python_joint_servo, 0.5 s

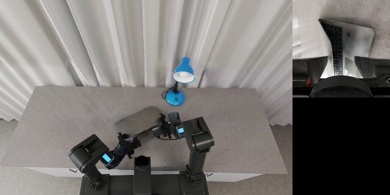R joints 14 106 34 20 -24 -99, 336 -101 92, 44 51 -74, -70 -31 -64, 58. L joints -44 98 9 46 -19 42, 246 90 96, 72 -25 -65, 69 31 65, 57. Camera -104 -28 1129, 53 0 -85, -3 -100 -2
right.servo_j([0.236, 1.843, 0.585, 0.343, -0.416, -1.720])
right.gripper.move(0.058)
left.servo_j([-0.770, 1.707, 0.148, 0.809, -0.336, 0.733])
left.gripper.move(0.057)

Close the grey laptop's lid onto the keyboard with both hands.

right.servo_j([0.259, 2.006, 0.815, -0.146, -0.326, -1.734])
left.servo_j([-0.624, 1.845, 0.220, 0.670, 0.044, 0.597])
left.gripper.move(0.058)
